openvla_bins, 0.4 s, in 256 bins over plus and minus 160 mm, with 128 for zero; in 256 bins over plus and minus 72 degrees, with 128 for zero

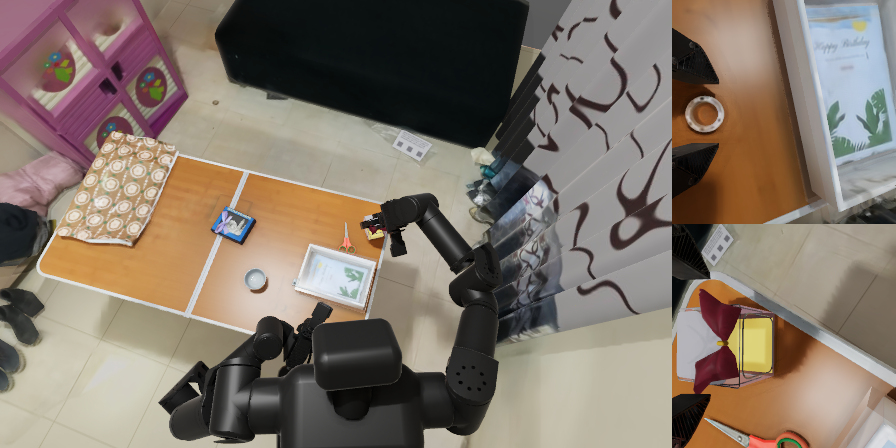R 146 -5 1370, -10 7 99, -96 24 -11, 97. L -49 343 1250, 21 2 98, 87 45 -19, 55. Camera 1317, 1 -39 -92

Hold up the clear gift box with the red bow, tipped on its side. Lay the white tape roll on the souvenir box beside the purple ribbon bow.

128 129 134 128 128 129 117 129 130 136 129 128 128 7
